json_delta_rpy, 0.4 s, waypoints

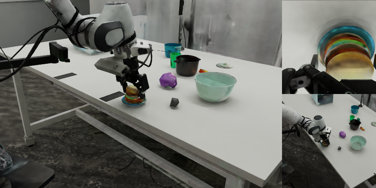R 693 -229 33, 20 -7 -98, 31 95 0, 87. Camera -111 -648 430, 83 40 -40, 44 -90 0

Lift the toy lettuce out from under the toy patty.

{"arm": {"position": {"x": -0.1, "y": -0.2, "z": 0.0}, "rotation": {"roll": 0.1, "pitch": 0.0, "yaw": 0.0}, "grip": 0.95}}
